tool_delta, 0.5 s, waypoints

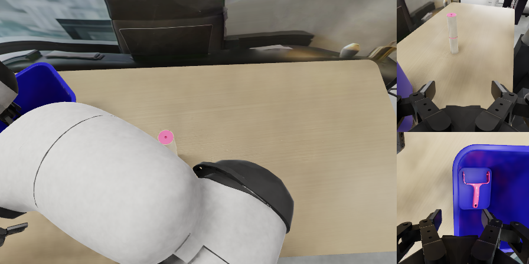R -409 558 258, -8 99 8, -66 -11 74, 60. L -403 621 69, 76 57 31, 38 0 -93, 85. Camera 862, 0 93 37, 100 0 0

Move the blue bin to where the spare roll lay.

R498491485503500500499 L500501500500500500501
